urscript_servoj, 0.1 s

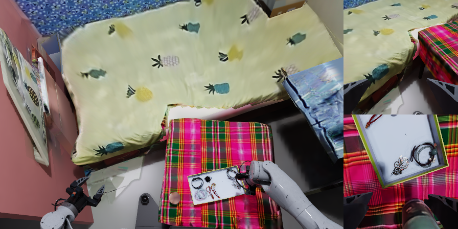R joints -66 -18 41 -111 -10 38 69, 309 -316 123, 0 0 -100, 99 -11 0, 78. L joints 134 -72 -149 -120 -12 27 -68, 255 416 251, 75 -29 -59, -38 -93 -2, 79. Camera 74 46 1357, 44 3 -90, 4 -100 -1
servoj([-1.1467, -0.3207, 0.7242, -1.9445, -0.1785, 0.6717, 1.2074]) # right
rq_move(3) # right
servoj([2.3332, -1.2563, -2.6006, -2.0940, -0.2168, 0.4633, -1.1826]) # left
rq_move(0) # left

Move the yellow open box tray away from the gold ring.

servoj([-1.2140, -0.4922, 0.5488, -2.0736, -0.3404, 0.6200, 1.1275]) # right
rq_move(0) # right
